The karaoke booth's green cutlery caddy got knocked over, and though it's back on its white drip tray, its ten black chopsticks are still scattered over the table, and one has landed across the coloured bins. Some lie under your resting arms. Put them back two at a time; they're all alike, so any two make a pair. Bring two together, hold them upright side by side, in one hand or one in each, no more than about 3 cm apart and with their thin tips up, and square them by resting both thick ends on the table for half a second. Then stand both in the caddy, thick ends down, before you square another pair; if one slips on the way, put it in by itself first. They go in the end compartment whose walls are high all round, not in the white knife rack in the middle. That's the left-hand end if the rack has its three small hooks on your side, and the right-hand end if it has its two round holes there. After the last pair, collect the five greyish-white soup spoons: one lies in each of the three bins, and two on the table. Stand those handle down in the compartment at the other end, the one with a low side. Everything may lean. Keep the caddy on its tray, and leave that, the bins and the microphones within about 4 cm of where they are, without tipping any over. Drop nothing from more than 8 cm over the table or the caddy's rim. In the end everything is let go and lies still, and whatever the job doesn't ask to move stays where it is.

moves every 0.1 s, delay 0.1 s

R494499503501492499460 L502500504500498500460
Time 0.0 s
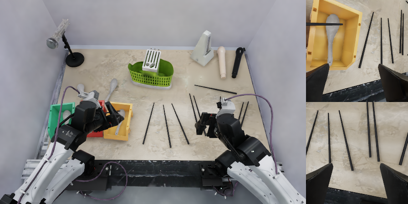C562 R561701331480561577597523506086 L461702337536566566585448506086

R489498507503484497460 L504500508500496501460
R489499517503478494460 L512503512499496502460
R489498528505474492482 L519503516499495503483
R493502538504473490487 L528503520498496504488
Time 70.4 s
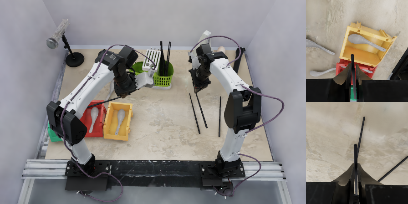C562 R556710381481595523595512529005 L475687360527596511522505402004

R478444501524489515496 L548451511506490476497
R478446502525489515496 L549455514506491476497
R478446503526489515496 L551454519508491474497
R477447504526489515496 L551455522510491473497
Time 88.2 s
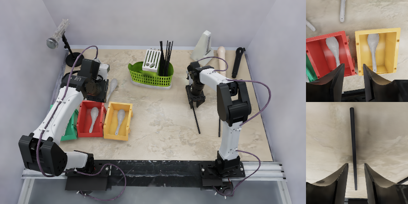C562 R559739372500600501599499511030 L445698360508589544598500482030

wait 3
R499504498
R498508498498499500500
R498511498497499500500
R498513499496499499500
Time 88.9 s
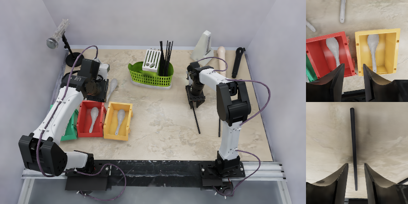C562 R559741371501600500599499511030 L445698360508589544598500482030

R498508500
R499504501
R499504500500500500470
R499504500500500501470
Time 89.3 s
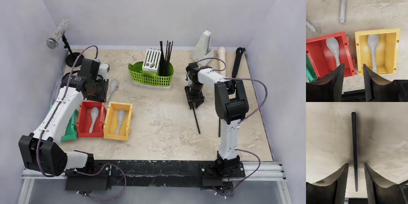C562 R559742372502600498599498512012 L445698360508589544598500482030

R499505499500500500481
R499504499500500501495
R499504499500500501495
R498504499500500501495
R499500497
R500496496498500500495
R501485495
R501475494498501500495
R497464491498505500495
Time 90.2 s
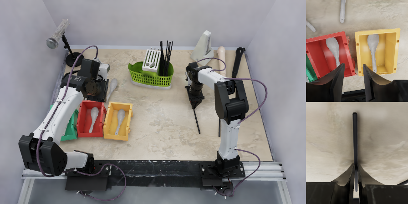C562 R559741372502600498599498511005 L445698360508589544598500482030

R494454489499508500495
R484455482502513501495
R476457475505517501495
R471467467505518502495
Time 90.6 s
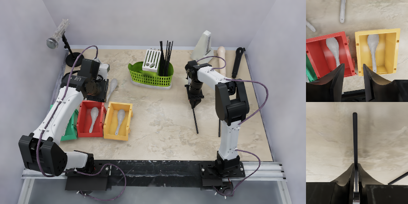C562 R555734369502600498600498503005 L445698360508589544598500482030

R472479458502518501495
R475489457501518501495
R474493461501519501495
R472493465502519501495
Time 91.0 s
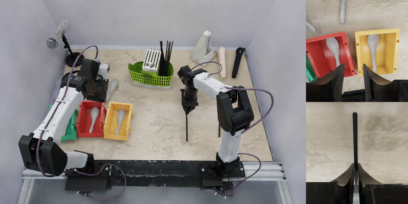C562 R545732355501600497599498489005 L445698360508589544598500482030

R470492469503519501495
R466495475503519501495
R466498480502518501495
R471499487502516501495
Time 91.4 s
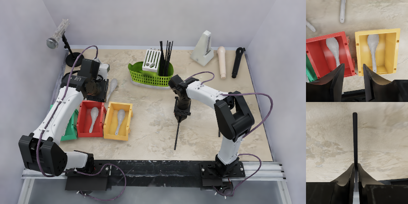C562 R534733346501600498597499476005 L445698360508589544598500482030

R477504494502513501495
R484509497501511500495
R488512499500508499495
R493510499499506499495
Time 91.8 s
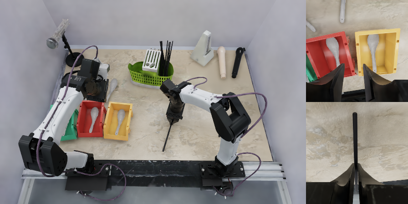C562 R526735345499600500594501467005 L445698360508589544598500482030

R497508499500503499495
R500506500
R502506499
R504508497
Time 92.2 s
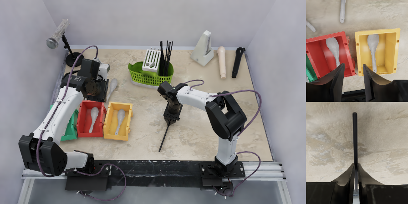C562 R524738346499600501593501464005 L445698360508589544598500482030

R505506496
R506506495498500498495
R508505494498500497495
R508504494497500497495
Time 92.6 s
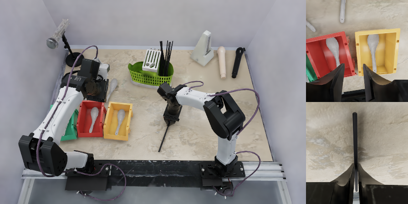C562 R524741346499600501593501464005 L445698360508589544598500482030

R508502494498500497495
R508501495498500497495
R508500496499500497495
R508500496499500497495
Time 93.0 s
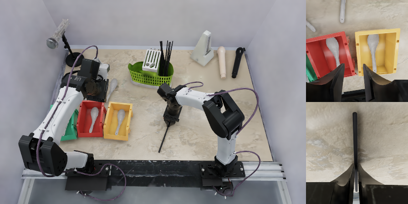C562 R524741345499600499593501464005 L445698360508589544598500482030

R508500496499499497495
R508500496499500497495
R507499496
R507499497
R505498498
R505498499
R504498499
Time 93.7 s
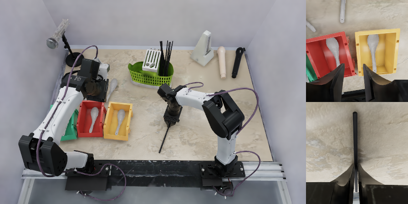C562 R525741344500600499593499464005 L445698360509589545598500482030

R503498500
R502498500
R501498501
hold
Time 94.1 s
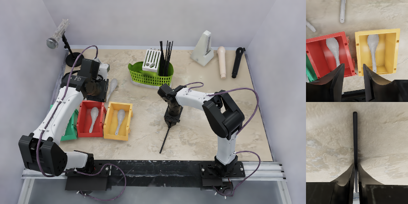C562 R526741344502600498593498464005 L445698360509589545598500482030

R499498501
R498499501
R498499502
R498499502
R497499502
R497499501
R498499501500499501516
R498499501500500501516
R498499501500500501515
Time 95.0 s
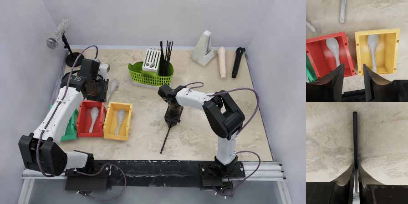C562 R527741344502600498593497464019 L445698360509589545598500482030

R498499501
R500494499499500500500 L506502498499497500500
R501489497498499500500 L511504497499495500500
R501478496 L524508494497495500500
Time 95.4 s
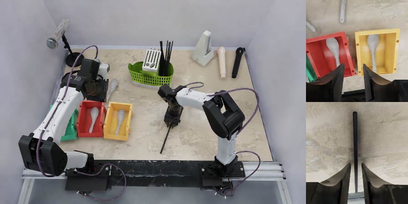C562 R527741343503600498593497464021 L446698360508589544598500482030

R501469497499499500500 L534512491496495501500
R498467500 L532512491496495501500
R498466502500498501507 L532512491497495501500
R500468502500497500507 L531511491497495501500
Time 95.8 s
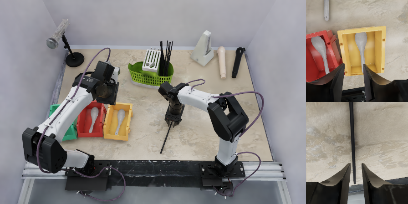C562 R527732343503600498594497465025 L459702357509591540598499480030

R502470502499496500505 L532510491497496501500
R511474506501495500500 L536511490497497501500
R519478511502493501500 L536512489497497501500
R525482513503493501500 L534511489497497502500
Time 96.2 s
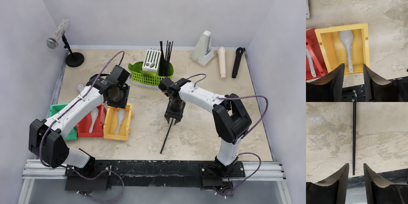C562 R529726344502600499595497468027 L470705353509593536598499478030

R532488518503493501500 L535511489497498502500
R537494520504492500500 L534510490497498502500
R542499521503492500500 L533511488497498502500
R532503513502493499500 L521508491498497502500
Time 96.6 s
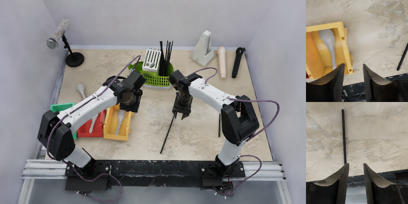C562 R540723350501600502596499472027 L483708350510594532597498475030

R530504514502493500500 L520508491498498503500
R530505517503493500500 L523508492498498503500
R536505521503494501500 L530510490497500503500
R529504519503496501500 L522510490497500504500
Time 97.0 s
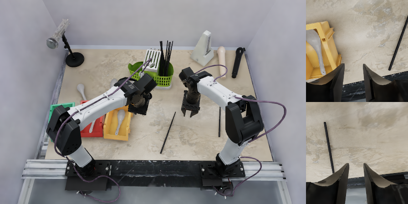C562 R550724353502600502597498475027 L492710348511595530596498472030

R528504519503496501500 L520511490496499504500
R529505520504495501500 L521510492496499504500
R535507523503496500500 L529511492496500504500
R528507520503497501500 L520511491496500504500
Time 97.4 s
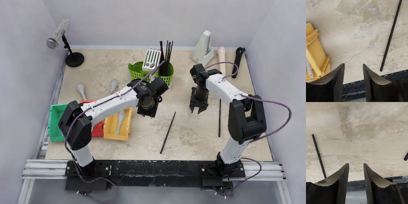C562 R560724358502600504597499476027 L502713346511596527595498470030

R527508520502496500500 L519513492495500504500
R528510523502495500500 L519513495495500504500
R535512527502496500500 L528514497494501503500
R528510525502498501500 L520513495494501503500
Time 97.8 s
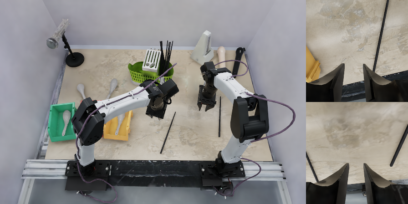C562 R570725361503600504597498477027 L511716347510596525595499468030

R528507528504497501500 L518516495493501504500
R527506530504495501500 L517515499492501504500
R534507534504495501500 L524517504492501503500
R540510535504497501500 L524523507491501503500
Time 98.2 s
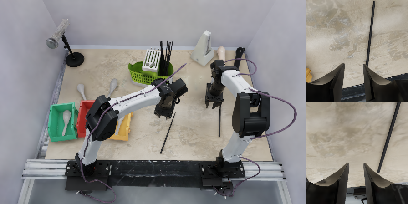C562 R580726367504600505598498478027 L520720350510597520594497466030

R541512534504497501500 L520526508491501505500
R537511532504496502500 L517524509491501505500
R524509527504496502500 L508516504493501504500
R516513523502496503500 L500517500493501505500
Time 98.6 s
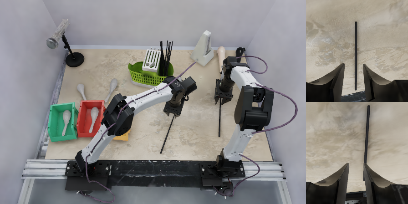C562 R593729373505600506597497478027 L530728354510598515594496465030

R510517519500496503500 L494518498493501506500
R509520519499497503500 L497518502494500505500
R511520517499499503500 L497521503494500505500
R510516515 L494519500494500506500
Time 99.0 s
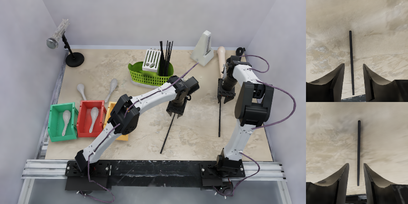C562 R596733375504600503598497480027 L532733356508599512593496465030

R506511515 L492512498495500505500
R503510514501499502500 L491508497496500505500
R501512514 L490507496496500505500
R500515513500500503500 L492509497497500504500
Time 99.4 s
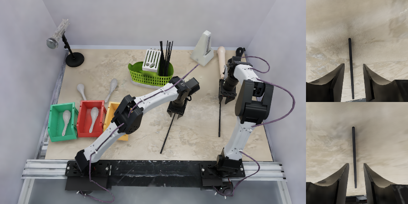C562 R598734376504600502598497481027 L532736356507599510593497465030

R500516510499500503500 L491513497496500505500
R500516511499500503500 L491514496496500505500
R500512511 L491512497496500505500
R499509510501500503500 L491508497497500504500
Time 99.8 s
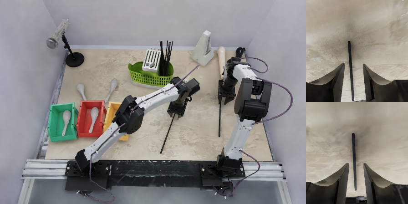C562 R598738376503600499598496481027 L532739356505599509593498464030

R499507509502500503500 L491504497497500503500
R499506509502500503500 L491502497498500503500
R500506509502500502500 L491502497498500503500
R500506509502500502500 L491502497498499503500
R500506509 L491502497498499503500
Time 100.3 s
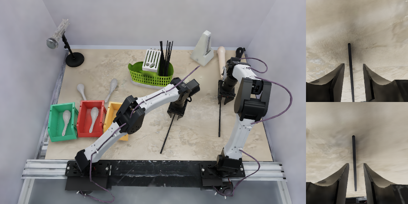C562 R598738377503600499598497481027 L532739356505599509593499464030

R500504507 L492502497498499503500
R500502505 L494501497
R500500502 L496499497
L498499498
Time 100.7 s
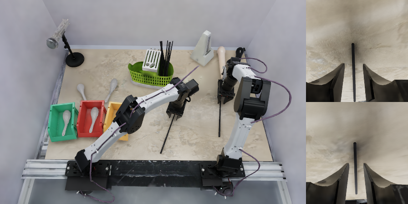C562 R598739379502600501598499481027 L531740356503600508594500465030

hold
L501497500
L502497500
L502497501
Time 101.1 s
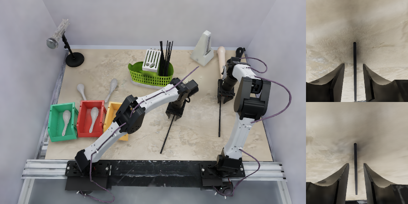C562 R598740379501600501598499481027 L530740355502600507594501465030

L502497501
L502497501
L502497501
L502497500
L502497501
R499503499498501501500 L502501500500501500500
R499507500498502501500 L503505500500503500500
R499511500497502501500 L503509500
R499513499496502501500 L503513500499502501500
R499508500497502501500 L502512500
R499504501 L501511500
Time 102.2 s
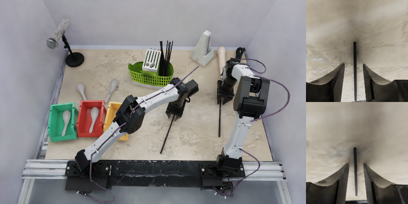C562 R598742379501600498598499481027 L530740356503600507594500465030

R499504500499502500473 L500512500499502501470
R499504500499502500473 L500513499498502502470
R499504500499502500483 L500514498498502502480
R499505500 L500514498498502502500
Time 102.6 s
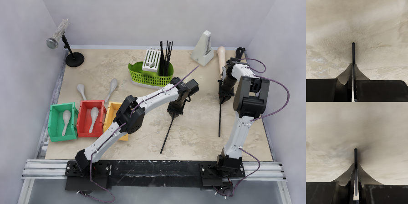C562 R598742379501600498598498480004 L531740356503600508593500465000

R499504500 L499514498498502502500
R499504499 L499513498
R498499497 L497506497
R498494495498500501496 L495502495
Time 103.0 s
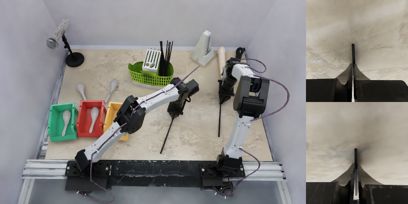C562 R598742379501600498598498479004 L531740356503600507593500463000

R497481495 L490492493
R496469495498499502496 L485482490
R491454496501497504496 L482468489501501501500
R487443496504495505496 L482454491503502499500
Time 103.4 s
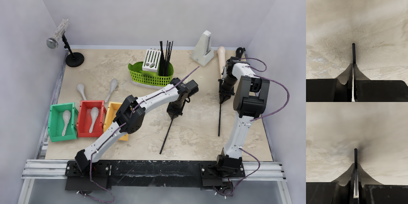C562 R598739380500600497598499479004 L528740354500600505593502463000

R479435497511492506496 L488438500509504493500
R473427501517489507496 L494426509514505488500
R468426503523486508496 L497422515519506484500
R463431501524484509496 L501424520523507482500
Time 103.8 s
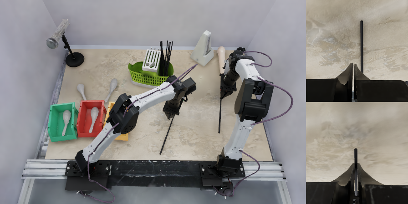C562 R593723382494599510598507483004 L525726352506599509591499459000

R460440497523483510496 L501430523524507481500
R460446497523483510496 L502434526525506481500
R461449499524483509496 L503436528525506480500
R460450500525483509496 L502437529526506480500
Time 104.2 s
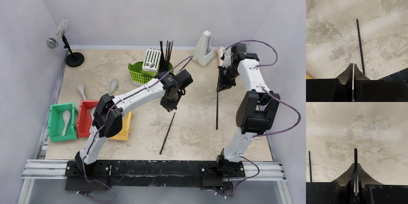C562 R583708381483595528598518497004 L524710356522594525587493451000

R460449502527483509496 L502437528526506479500
R461450502528483509496 L502437528527505479500
R461451502528483508496 L503437527527505478500
R461451503529483508496 L503437527527505478500
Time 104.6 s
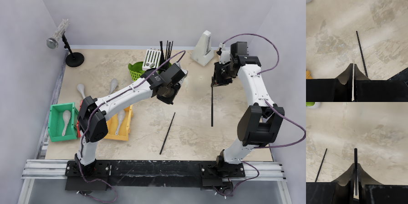C562 R573696381471585544596525513004 L523698360538584538582489443000

R460451503530483508496 L503438526527506477500
R461451503530483508496 L503438525527506477500
R461451503531483508496 L503438522527507476500
R461451503532483509496 L504437520527507475500
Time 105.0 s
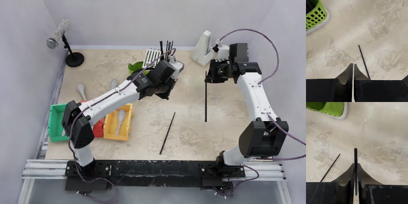C562 R563686382459571557591528530004 L521689366551570550577490437000

R461452502532483509496 L505437519528508475500
R461452502533484509496 L505437518528508474500
R461451502533484509496 L504438517529508474500
R462452501534485509496 L503439516529508474500
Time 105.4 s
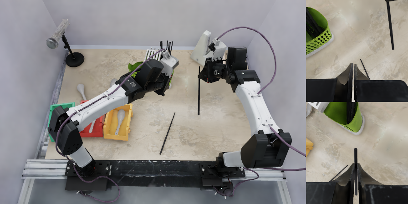C562 R553678382446553566584526548004 L521681370564551557571490430000

R462453500534485509496 L502439514529508474500
R463455499534485510496 L501439512530509474500
R463457497535485510496 L499442510530509474500
R464459496535486510496 L497445508530509474500
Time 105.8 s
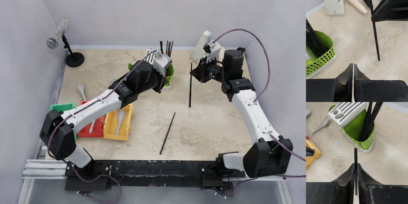C562 R543673383435533568575519563004 L520676374574530560565492424000

R464463493535486510496 L495450507530508474500
R465465492535486510496 L494454505530508475500
R468474491532488509496 L494465504527506478500
R471482490529489509496 L495475504524505481500
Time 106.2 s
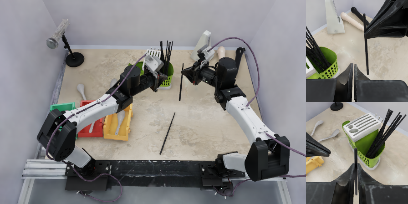C562 R533672382425513565566510575004 L518674378580508559559496420000

R475497492523492507496 L498492503518503485500
R478511494517494505496 L500510503513502490500
R485506495513496504496 L500505501510501492500
R489507495511498503496 L500504499508501493500
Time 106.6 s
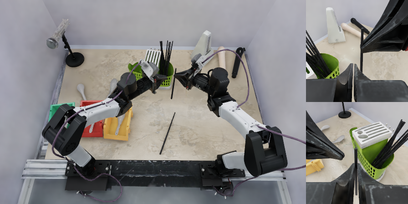C562 R526681381420505560560505580004 L519683379582499557557498418000

R493505496510499503496 L500500499508500493500
R493509495509499502496 L500503498507500494500
R494512495507499501496 L500507497506500495500
R495508496507500501496 L500504497506500495500
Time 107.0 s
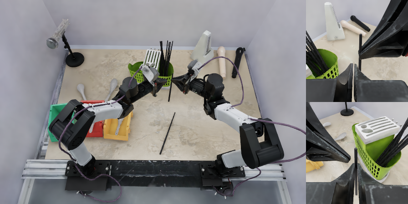C562 R525688380419504558558505581004 L519690380582499557557498418000

R496502496508500502496 L499498497507500494500
R497499497508501502496 L499493497507500494500
R498496497508501502496 L498489497507500494500
R499499496505501501496 L498488497506500495500
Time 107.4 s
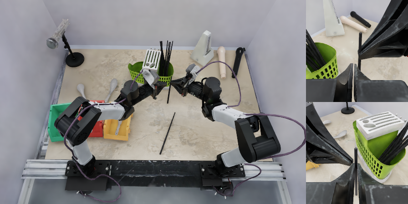C562 R524690380418501558558503582004 L519694380582499557557498418000

R499502496503501500496 L498489496505500495500
R499505495 L498492496504500496500
R499508495501501499496 L498495496504500497500
R500510495 L498496496504500497500
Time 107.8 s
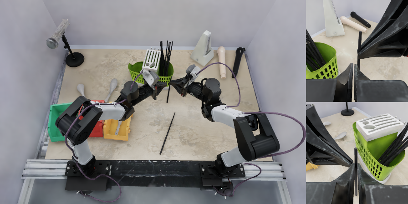C562 R523690380418499558558502582004 L519695380582499557557498418000

R500510495 L498493496504500496500
R500510495 L498490496504500496500
R500510495 L498487496505500495500
R500510495498501498496 L498486496505500495500
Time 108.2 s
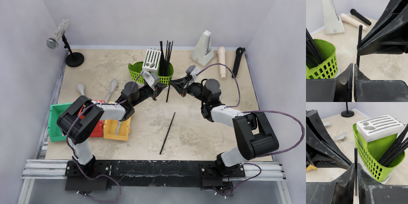C562 R523690381418498558558501582004 L519697380582500557557498418000

R501510495498501498496 L498486496505500495500
R501510495498501498496 L498486496505500496500
R501510495497500498496 L499487497504500496500
R501510496497500498496 L499487498504500496500
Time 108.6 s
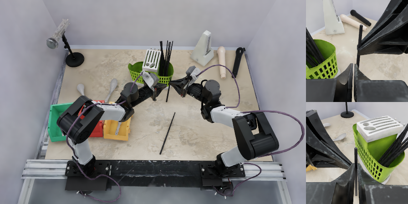C562 R523690380419497558558500581004 L519697379582498558557499418000

R501510497496500498496 L500487499503500497500
R501509498496500498496 L500490499502500498500
R501509498496500498496 L500493499
R501508499496500498496 L500495499
